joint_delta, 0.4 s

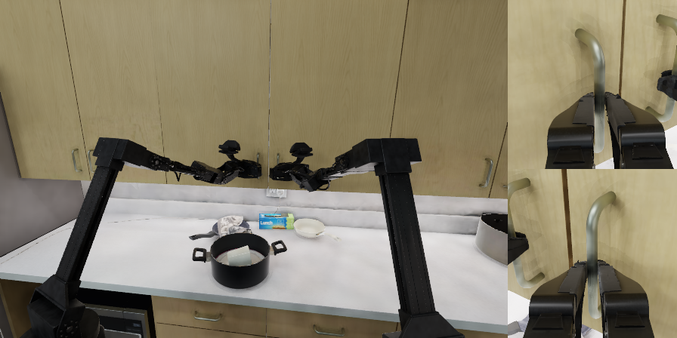R joints 17 26 -3 -32 -27 29, 630 -66 425, 88 48 0, 48 -88 0, 5. L joints -20 28 -8 23 -24 -21, 629 12 432, 86 -51 2, -51 -86 0, 8. Camera -282 -85 644, 96 12 -24, 12 -99 0

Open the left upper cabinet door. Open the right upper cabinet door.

R508409634540481456496 L486402648446475561497
